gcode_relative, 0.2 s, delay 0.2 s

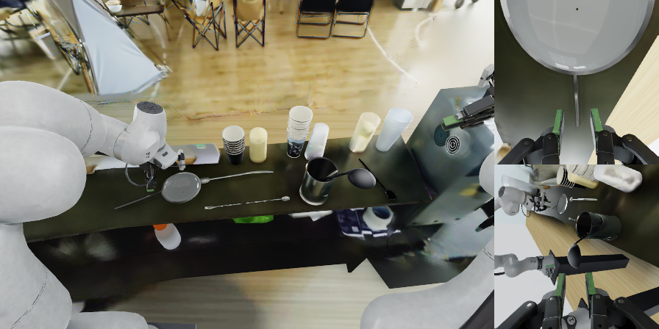R 545 -537 361, -4 88 -48, 28 -45 -85, 28. L 495 385 98, -10 29 -95, -94 -34 0, 36. Camera -5 -6 868, 61 4 -79, 4 -100 -2

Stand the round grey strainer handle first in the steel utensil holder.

T1 G91 G1 X0.0 Y0.0 Z0.0 A0.0 B0.0 C0.0 S28.4
T2 G91 G1 X-0.9 Y0.9 Z-18.3 A0.0 B0.0 C0.0 S35.6
